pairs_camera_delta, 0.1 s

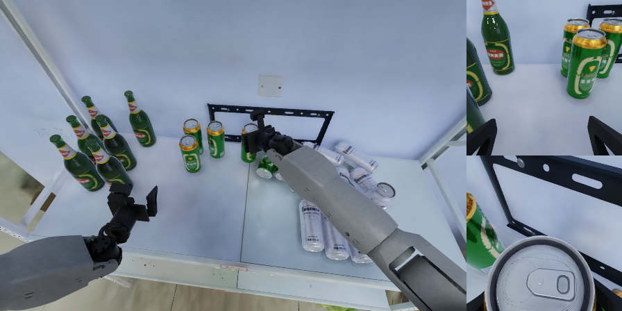R 67 -73 851, -35 -27 90, 91 -32 26, 66. L -275 100 698, 11 -61 78, 99 10 -6, 80. Base. Head 8 52. Camera 767, 0 -62 -79

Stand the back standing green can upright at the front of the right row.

R: position x=-3 y=-33 z=-28 rotation rx=+1.4 ry=-0.2 rz=-0.1 grip=-41 | L: position x=+0 y=+0 z=+0 rotation rx=+0.1 ry=+0.0 rz=+0.1 grip=+1 | base forward=+0 left=+0 turn_left=+0.0
